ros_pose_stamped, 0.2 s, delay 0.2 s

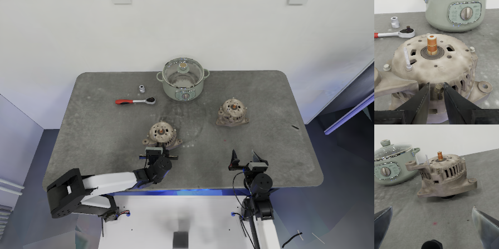R 233 -275 155, 98 13 -17, 8 -97 -25, 88. L 278 93 128, 93 -3 -37, -3 -100 -1, 15. Camera -107 -16 979, 50 -1 -86, 0 -100 1
right_pose: {position: {x: 0.2333, y: -0.2755, z: 0.1550}, orientation: {x: -0.764, y: 0.048, z: -0.631, w: 0.122}}
right_gripper: {position: 0.0878}
left_pose: {position: {x: 0.2781, y: 0.0929, z: 0.1279}, orientation: {x: 0.829, y: -0.016, z: 0.560, w: 0.006}}
left_gripper: {position: 0.0150}

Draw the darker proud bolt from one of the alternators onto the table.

right_pose: {position: {x: 0.2333, y: -0.2754, z: 0.1550}, orientation: {x: -0.764, y: 0.048, z: -0.631, w: 0.122}}
left_pose: {position: {x: 0.2770, y: 0.0902, z: 0.1281}, orientation: {x: 0.831, y: -0.021, z: 0.556, w: 0.010}}
left_gripper: {position: 0.0000}
